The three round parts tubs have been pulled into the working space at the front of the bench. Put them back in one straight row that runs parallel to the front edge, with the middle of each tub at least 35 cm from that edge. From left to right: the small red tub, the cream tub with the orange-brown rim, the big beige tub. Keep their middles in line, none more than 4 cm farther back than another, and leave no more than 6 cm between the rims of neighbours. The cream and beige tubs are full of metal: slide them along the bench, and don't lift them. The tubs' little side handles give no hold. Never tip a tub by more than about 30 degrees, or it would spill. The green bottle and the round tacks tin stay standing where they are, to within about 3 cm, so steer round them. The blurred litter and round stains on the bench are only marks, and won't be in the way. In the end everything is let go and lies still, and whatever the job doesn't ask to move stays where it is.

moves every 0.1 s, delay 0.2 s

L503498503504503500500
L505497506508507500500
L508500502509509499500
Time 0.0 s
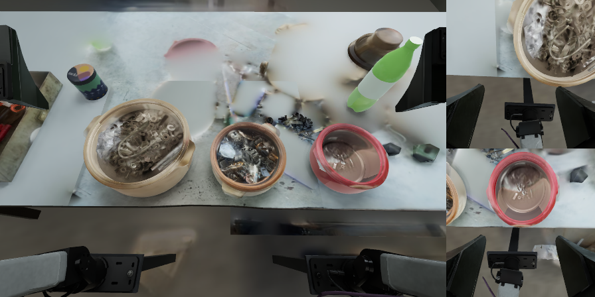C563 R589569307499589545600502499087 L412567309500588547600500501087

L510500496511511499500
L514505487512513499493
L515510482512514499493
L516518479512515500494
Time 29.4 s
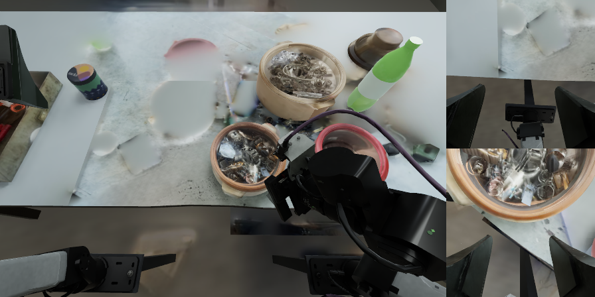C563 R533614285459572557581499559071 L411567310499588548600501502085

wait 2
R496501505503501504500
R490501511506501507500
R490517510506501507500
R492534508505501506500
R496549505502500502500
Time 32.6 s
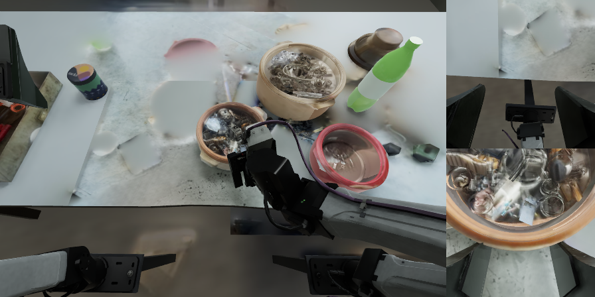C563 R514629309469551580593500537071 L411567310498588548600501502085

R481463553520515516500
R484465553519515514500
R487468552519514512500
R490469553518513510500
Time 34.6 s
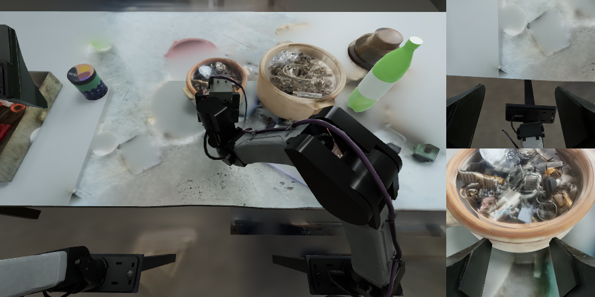C563 R496626359497522598600502503071 L411567310498588548600501502085

R511514505498500496500
R506529493493497492500
R509528485493499491500
R511526478492500491500
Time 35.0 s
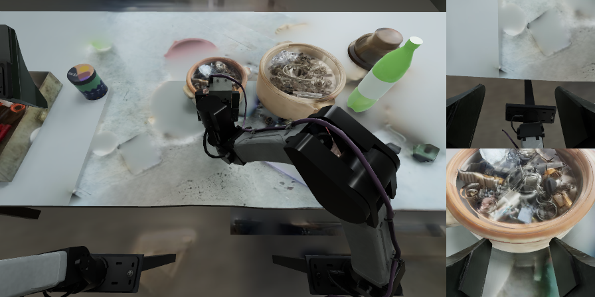C563 R496626360497522598600501503071 L411567310498588548600501502085

R516517467491499487500
R520506459490498483500
R528480458489494481500
R537455463490491480500
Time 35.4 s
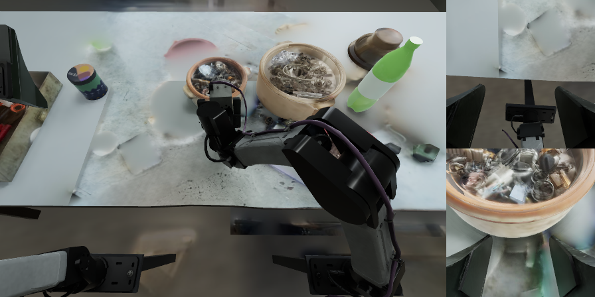C563 R499635353499532595599490504071 L411567310498588548600501502085

R555450473488490477500
R566460477484489472500
R577477486481490469500
R581488490478491468500
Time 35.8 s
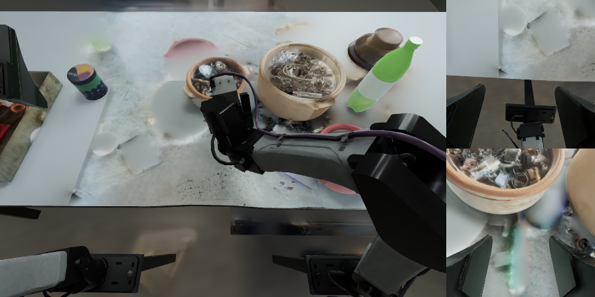C563 R510615345499537593596476511071 L411567310498588548600501502085

R572496490479491472500
R562495490481491478500
R542492492487492485500
R527489495491493491500
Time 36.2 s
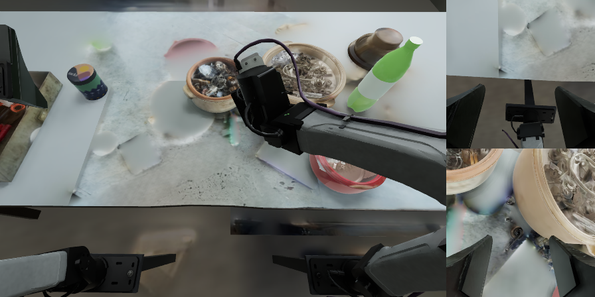C563 R534611345510553584587454519071 L411567310498588548600501502085

R512490496495493495500
R505492497497494498500
R503494499500496500500
R502494501502499501500
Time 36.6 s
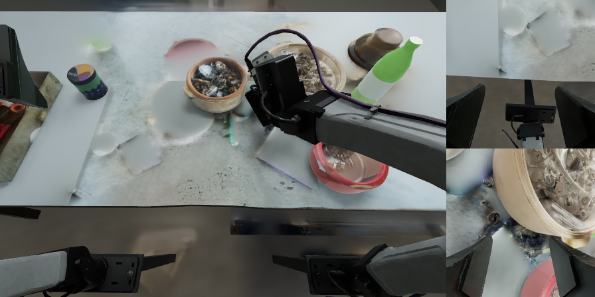C563 R540611344511558581583450524071 L411567310498588548600501502085

R502493502503499501500
R502493502503499501500
R502493502503499501500
R502493502503499501500
R502493502503499501500
R502493502503499501500
R502493502503499501500
R502493502503499501500
R502494501
R502496500
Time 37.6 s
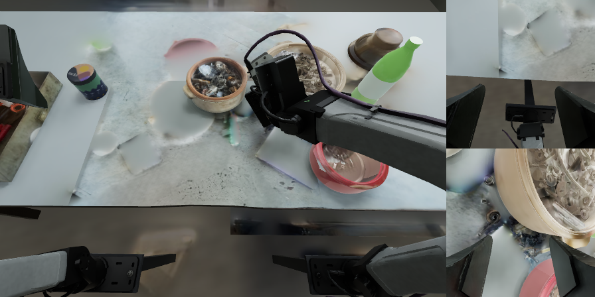C563 R540610344511558581583449525071 L411567310498588548600501502085

R503500499
R503502499
R503502499
R503502499
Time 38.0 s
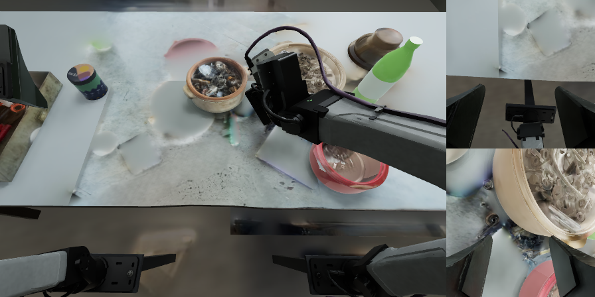C563 R540609344510556582583450524071 L411567310498588548600501502085

R503502499
R503502499
R502502499
hold
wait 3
